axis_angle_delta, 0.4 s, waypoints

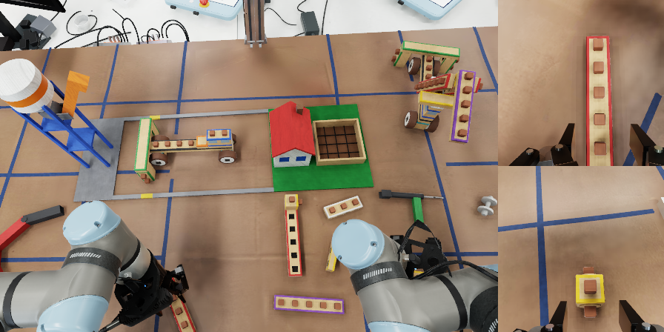R 259 -337 61, -8 -57 -82, -99 14 1, 47. L 204 194 63, -37 -20 -91, -47 88 -1, 52. Camera 192 -19 828, 41 5 -91, 0 -100 -5

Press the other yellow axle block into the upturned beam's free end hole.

right position: -0.3 -2.8 -4.1; rotation: 0.50 -0.86 0.00 0.1; gripper: 4.8
left position: 0.0 0.0 0.0; gripper: 5.2
